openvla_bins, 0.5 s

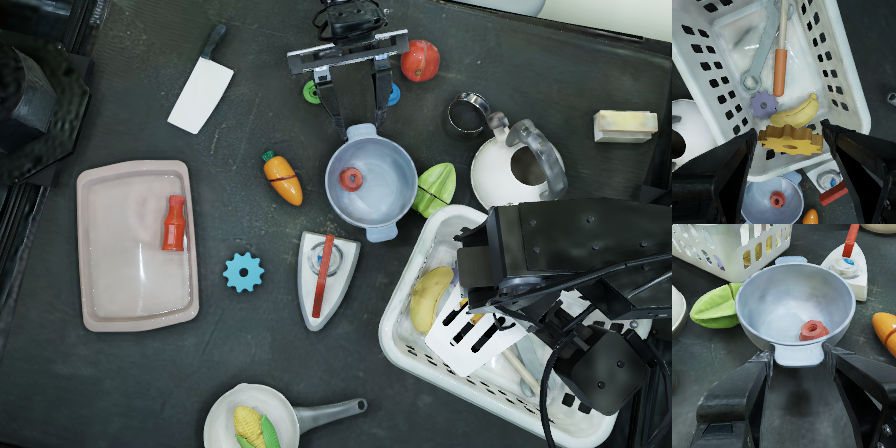R 32 -126 730, 19 96 22, -98 21 -4, 39. L 154 80 546, 22 33 92, -70 71 -9, 51. Camera 753, 1 -16 -99

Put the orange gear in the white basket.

128 128 128 128 128 128 139 167 167 196 152 103 130 199
